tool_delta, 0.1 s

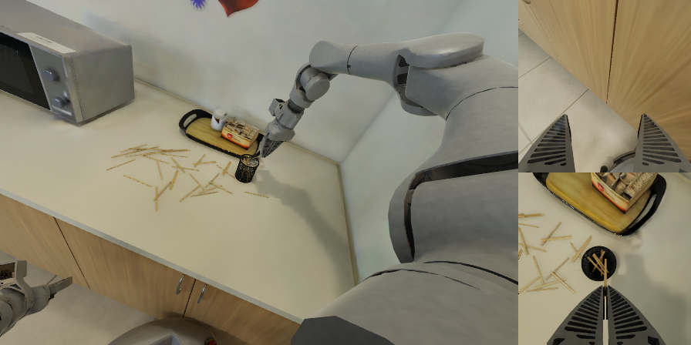R 174 458 677, -8 98 20, 92 -1 40, 3. L -392 817 237, -23 85 48, 89 -1 45, 119. Base. Head -33 45. Camera 640, 21 62 76, 95 -32 0

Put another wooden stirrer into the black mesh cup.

R501501511499498504498 L500500500500500500500 B500500500 E500500
